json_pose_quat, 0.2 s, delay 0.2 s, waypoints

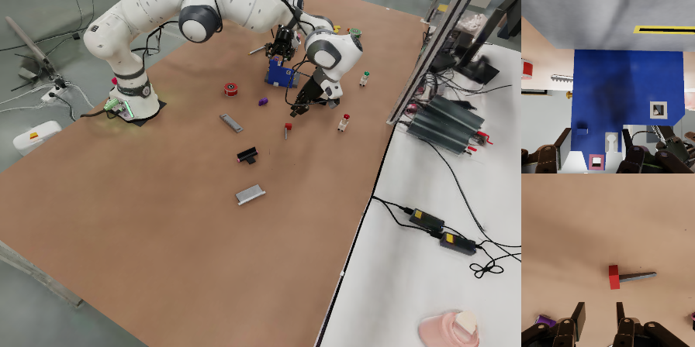R 597 -277 86, -41 -17 -90, 37 -93 1, 38. L 399 -47 117, 25 -94 -23, 97 26 -2, 55. Camera 859 -1163 863, -24 55 -80, 88 47 6
{"right": {"position": [0.597, -0.277, 0.086], "rotation": [0.046, 0.957, 0.182, -0.221], "gripper": 0.038}, "left": {"position": [0.399, -0.047, 0.117], "rotation": [0.488, 0.474, 0.625, -0.382], "gripper": 0.055}}

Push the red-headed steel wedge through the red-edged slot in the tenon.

{"right": {"position": [0.617, -0.280, 0.083], "rotation": [0.046, 0.953, 0.224, -0.201]}, "left": {"position": [0.399, -0.046, 0.117], "rotation": [0.486, 0.476, 0.628, -0.378], "gripper": 0.015}}
